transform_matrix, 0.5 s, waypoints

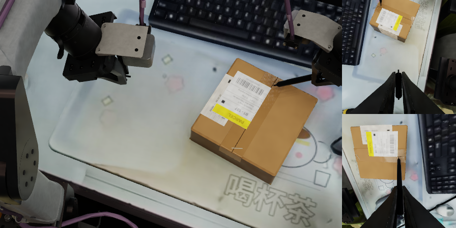R 363 -84 130, -5 23 -97, 98 -16 -9, 9. L 248 212 154, 8 -46 -88, -98 -20 2, 13. Camera -107 -2 881, 40 15 -91, 34 -94 0
right matrix: 0.178 0.983 -0.050 0.363 0.960 -0.162 0.230 -0.084 0.217 -0.089 -0.972 0.130; gripper: 0.009
left matrix: 0.186 -0.979 0.080 0.248 -0.865 -0.202 -0.460 0.212 0.467 0.017 -0.884 0.154; gripper: 0.013

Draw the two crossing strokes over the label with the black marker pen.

right matrix: -0.032 0.992 0.124 0.344 0.883 -0.030 0.469 -0.057 0.469 0.124 -0.875 0.156; gripper: 0.000
left matrix: 0.187 -0.979 0.079 0.247 -0.865 -0.202 -0.460 0.212 0.466 0.017 -0.884 0.154; gripper: 0.000
